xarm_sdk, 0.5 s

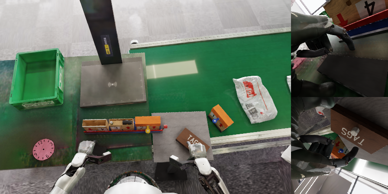R 287 -281 96, 3 -8 -100, 99 12 2, 87, tips 23 96 127, 21 197 117, 2 108 56, -15 114 66, -36 110 60. L 335 276 22, 1 1 -100, -99 15 -1, 70, tips 22 -101 130, 23 -183 126, 2 -109 60, -15 -115 69, -37 -114 64. Camera 73 -34 1300, 43 -1 -90, -3 -100 -1
right.set_servo_cartesian([287.3, -281.4, 95.5, 178.8, 4.8, 97.0])
right.set_gripper_position(815)
right.move_thumb(23.0, 95.8, 127.1)
right.move_index(21.2, 196.6, 117.3)
right.move_middle(1.8, 107.6, 56.2)
right.move_ring(-14.9, 114.3, 65.7)
right.move_little(-36.0, 109.9, 60.4)
left.set_servo_cartesian([335.4, 275.7, 22.3, -179.6, 0.4, -98.7])
left.set_gripper_position(643)
left.move_thumb(22.0, -101.2, 129.8)
left.move_index(22.6, -183.1, 125.8)
left.move_middle(1.7, -109.1, 60.2)
left.move_ring(-14.8, -114.9, 68.7)
left.move_little(-36.9, -114.3, 64.4)

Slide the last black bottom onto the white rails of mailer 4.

right.set_servo_cartesian([287.2, -281.4, 95.5, 178.7, 4.8, 97.0])
right.set_gripper_position(847)
right.move_thumb(22.9, 96.3, 126.9)
right.move_index(21.3, 196.3, 117.4)
left.set_servo_cartesian([335.1, 274.5, 15.5, -179.6, 0.0, -98.7])
left.set_gripper_position(283)
left.move_thumb(21.5, -104.9, 128.0)
left.move_index(22.6, -168.4, 127.7)
left.move_middle(1.7, -109.1, 60.1)
